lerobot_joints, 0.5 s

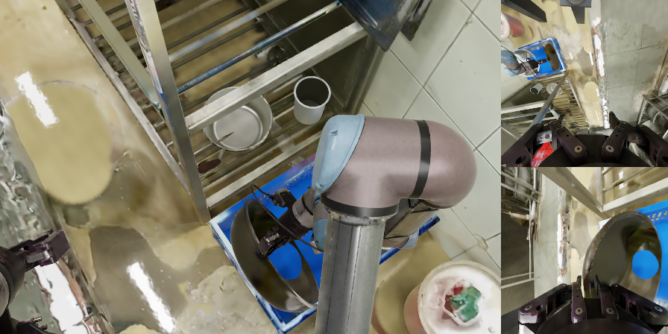R joints 68 -37 127 -153 -59 -224, 398 -93 340, -18 62 -76, 18 -74 -65, 30. L joints 72 -126 111 -103 -80 -16, 381 284 984, 49 2 -87, -3 100 0, 87. Camera 142 26 1682, 34 -11 -93, -30 -95 0
{"right_j1.pos": 67.7, "right_j2.pos": -36.6, "right_j3.pos": 127.0, "right_j4.pos": -152.6, "right_j5.pos": -59.2, "right_j6.pos": -223.8, "right_grip.pos": 34, "left_j1.pos": 72.3, "left_j2.pos": -125.8, "left_j3.pos": 111.2, "left_j4.pos": -103.2, "left_j5.pos": -80.5, "left_j6.pos": -16.4, "left_grip.pos": 100}

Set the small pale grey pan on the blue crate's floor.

{"right_j1.pos": 70.7, "right_j2.pos": -39.4, "right_j3.pos": 122.6, "right_j4.pos": -151.8, "right_j5.pos": -63.2, "right_j6.pos": -229.4, "right_grip.pos": 34, "left_j1.pos": 72.3, "left_j2.pos": -125.8, "left_j3.pos": 111.2, "left_j4.pos": -103.3, "left_j5.pos": -80.5, "left_j6.pos": -16.4, "left_grip.pos": 100}
